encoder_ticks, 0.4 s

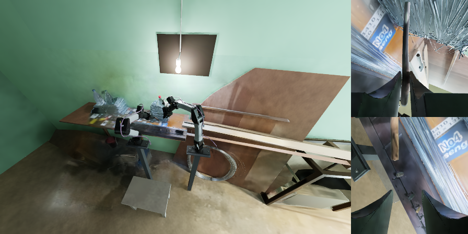R joints 50 101 92 -42 -20 8, 235 68 203, 11 67 -73, 77 -52 -36, 41. L joints 2 54 29 -14 26 -72, 274 214 150, 71 -41 -57, 50 -26 82, 12. Camera -632 -168 934, 77 11 -63, 14 -99 0
2619,3201,3094,1569,1820,2143,41,2067,2662,2378,1891,2344,1224,12

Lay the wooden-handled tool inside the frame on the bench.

2548,3209,3113,1609,1703,2030,42,2227,2718,2464,1754,2417,1333,0
